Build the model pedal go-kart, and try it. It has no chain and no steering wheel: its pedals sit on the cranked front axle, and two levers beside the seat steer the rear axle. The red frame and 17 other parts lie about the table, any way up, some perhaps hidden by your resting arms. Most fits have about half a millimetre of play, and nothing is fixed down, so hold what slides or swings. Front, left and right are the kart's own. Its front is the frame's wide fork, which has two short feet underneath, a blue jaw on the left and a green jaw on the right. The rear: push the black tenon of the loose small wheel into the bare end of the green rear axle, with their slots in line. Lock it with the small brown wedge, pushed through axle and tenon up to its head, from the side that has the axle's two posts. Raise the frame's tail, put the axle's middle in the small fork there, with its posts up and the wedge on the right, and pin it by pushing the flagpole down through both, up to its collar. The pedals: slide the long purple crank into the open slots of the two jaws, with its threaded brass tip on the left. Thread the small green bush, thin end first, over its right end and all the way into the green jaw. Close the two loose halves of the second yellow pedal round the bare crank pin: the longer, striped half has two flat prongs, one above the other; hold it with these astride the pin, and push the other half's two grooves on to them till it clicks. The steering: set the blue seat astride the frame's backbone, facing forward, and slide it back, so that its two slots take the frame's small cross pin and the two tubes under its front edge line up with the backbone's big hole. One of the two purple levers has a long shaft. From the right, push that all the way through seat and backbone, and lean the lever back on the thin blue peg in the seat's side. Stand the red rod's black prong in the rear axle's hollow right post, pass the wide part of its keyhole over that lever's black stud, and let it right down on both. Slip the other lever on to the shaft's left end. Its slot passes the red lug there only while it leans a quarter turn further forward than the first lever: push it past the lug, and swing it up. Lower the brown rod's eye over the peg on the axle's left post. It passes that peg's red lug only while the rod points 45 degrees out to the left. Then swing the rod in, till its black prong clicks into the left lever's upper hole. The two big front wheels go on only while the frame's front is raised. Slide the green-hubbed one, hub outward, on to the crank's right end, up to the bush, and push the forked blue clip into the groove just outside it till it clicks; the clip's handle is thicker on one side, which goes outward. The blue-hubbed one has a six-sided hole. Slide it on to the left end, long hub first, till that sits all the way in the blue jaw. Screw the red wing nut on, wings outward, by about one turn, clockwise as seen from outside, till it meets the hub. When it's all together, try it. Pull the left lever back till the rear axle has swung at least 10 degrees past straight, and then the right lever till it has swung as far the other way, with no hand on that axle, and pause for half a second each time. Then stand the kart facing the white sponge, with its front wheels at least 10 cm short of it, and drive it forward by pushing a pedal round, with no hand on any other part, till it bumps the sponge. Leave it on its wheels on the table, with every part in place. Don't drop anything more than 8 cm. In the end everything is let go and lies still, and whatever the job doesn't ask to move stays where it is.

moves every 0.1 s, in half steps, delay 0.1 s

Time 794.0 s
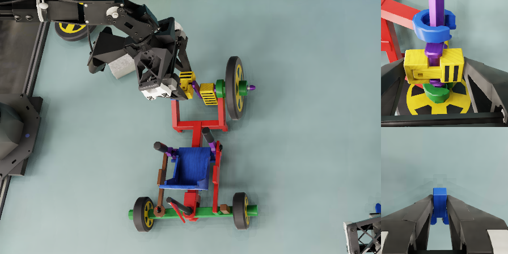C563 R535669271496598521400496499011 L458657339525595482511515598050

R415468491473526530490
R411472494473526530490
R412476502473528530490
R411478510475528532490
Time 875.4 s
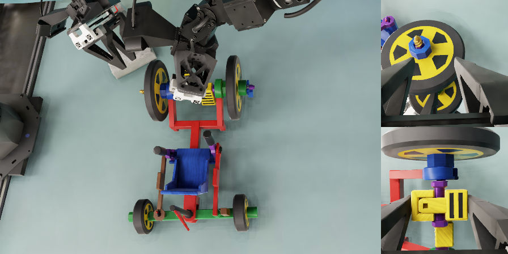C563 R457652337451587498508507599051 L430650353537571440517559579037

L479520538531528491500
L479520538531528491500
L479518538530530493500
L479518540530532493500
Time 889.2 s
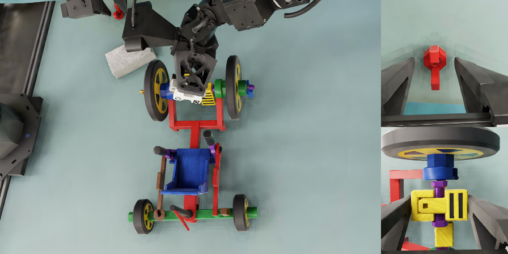C563 R457652337451587498508507599051 L409673405501600502400501501037

L500512498
L500514500
L500512500
L502510500
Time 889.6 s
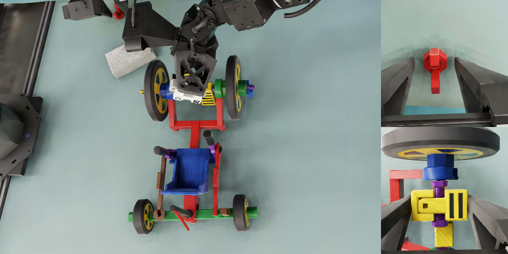C563 R457652337451587498508507599051 L409674406502600502400502501037

L500512498
L500508498
L500506498
L500504498
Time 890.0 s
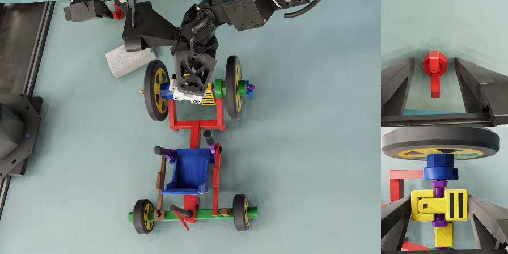C563 R457652337451587498508507599051 L409675406501600502400501501037

hold
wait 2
L502502498500500500472
L502502498500500500472
L502502500500500500483
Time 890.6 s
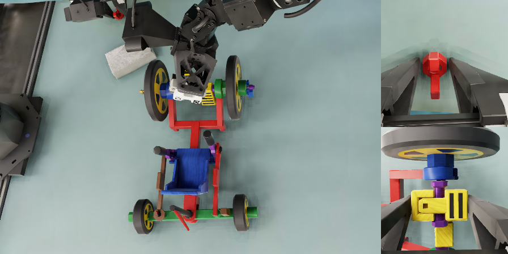C563 R457652337451587498508507599051 L409676406501600502400501500024

L500502500500500500489
L500502500500500500489
L502502498500500500489
R500498500 L502488496502500498490
R498496498 L504474496506500496490
R498492500 L505452492509498491490
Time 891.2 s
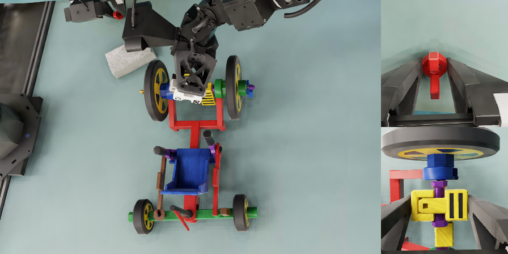C563 R457653337451587498508507599051 L409675405502600503400502500021

R498492498 L509434489515496487490
R496488500 L514430481522492480490
R496484498 L520432476528490476490
R496480496 L526440472532492471490
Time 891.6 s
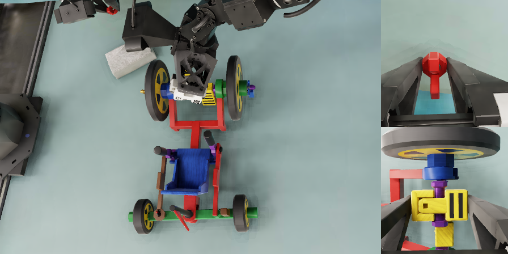C563 R457652337452588497508508599051 L409666403510599512401510496021

R494476497 L526446472531492467490
R494472495 L525454470529494465490
R494468495 L525460470527492464490
R493466493 L527466468525492460490
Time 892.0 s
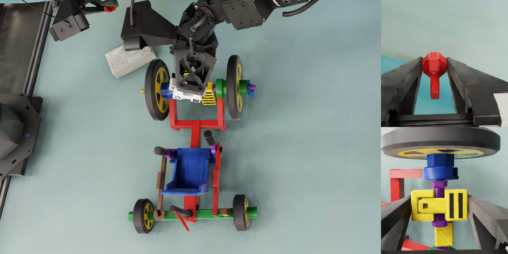C563 R457652337453588497509508599051 L413658398527592530405530494021

R493462491 L527470466520494458490
R493462491 L519478460515496461490
R493464491 L512486455507496465490
R493462491 L509492459504496472490
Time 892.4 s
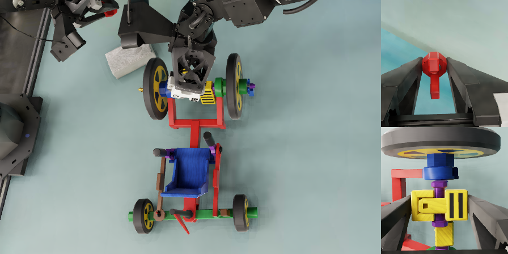C563 R457649336453588497509508599051 L416654391546579540414552495021

R493460489 L509494469502496476490
R491458487 L529472489510496473490
R491464491 L526474500508498481490
R493472493 L518482502507500489490
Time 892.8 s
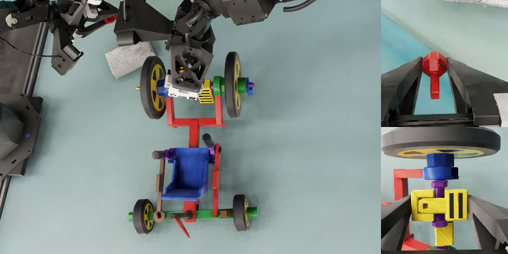C563 R457647335453588497509508599051 L418651386556570544423564496021

R496476494 L508496499
R496478494 L506498499
R494478495 L506498499
R494480495 L504498498
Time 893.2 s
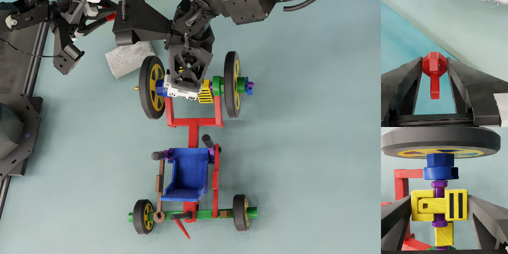C563 R457646335453588497509508599051 L419650387558568545425566497021

R494478495 L504498498
R494480495 L504498498
R494478495 L506498499
R494478495 L506498499
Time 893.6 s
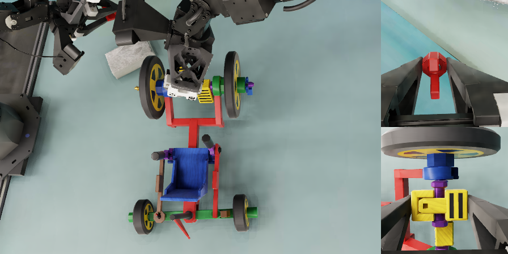C563 R457646335453588497509508599051 L419650387558568545425566497021

R494478495 L504498500
R494480495 L504498500
R494480495 L506498499
R496484496 L506498499
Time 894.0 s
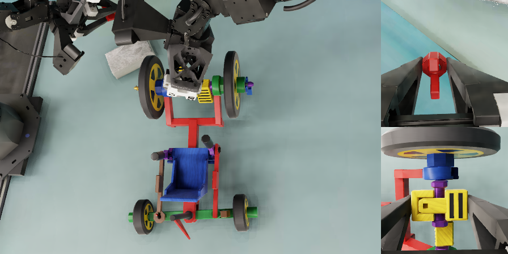C563 R457645335452588497509508599051 L419650387558568545425566497021

R496486496 L506498499
R496486496 L506498499
R496486496 L506498499
R496486496 L506498499
R496486496 L504498500
R498488498
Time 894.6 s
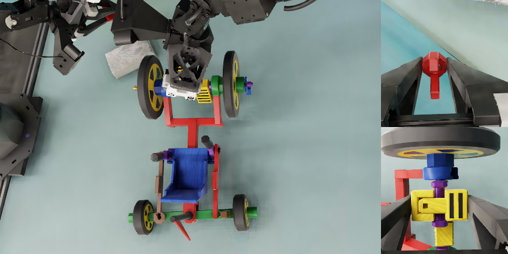C563 R456645335452588497508508599051 L420650386558568545425566497021

R498492498
hold
hold
hold
hold
hold
L500500500
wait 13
R500496498 L509482511505498488490
R498494498 L520462524512494475490
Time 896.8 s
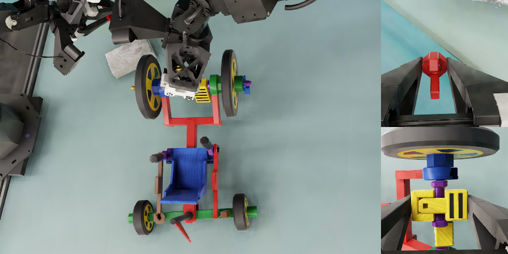C563 R456643334451587498508507599051 L420649387559567546426567497021

R498492496 L519468506514498475490
R497492494 L511484483510504481490
R499492492 L504494457506508479490
R497490494 L507494441506512473490
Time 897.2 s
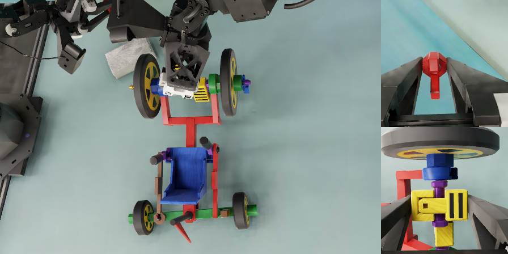C563 R456642334451587498508507599051 L423645386567555550436577501021

R499488494 L508492433503514468490
R499488492 L508492431499516462490
R499488492 L508490431493518462490
R499488492 L506492429489520465490
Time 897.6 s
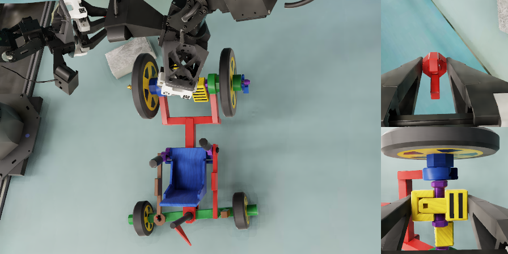C563 R456640333451587498508507599051 L425644375581539544454588506021

R499488492 L502496426483522469490
R499488492 L502496426479524470490
R497490492 L498498426476524474490
R499492494 L495498424474524474490
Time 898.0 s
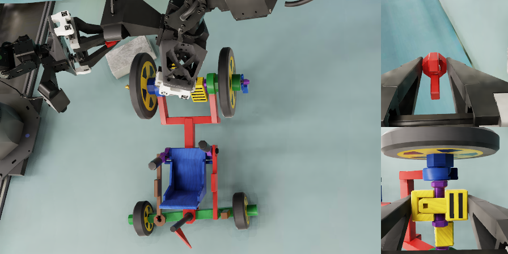C563 R456638332451587498508507599051 L426642363592525529473596501021

R500494496 L493498424472522476490
R500494496 L490500427470522478490
R499496494 L488502431466522483490
R499494494 L488502435466520483490
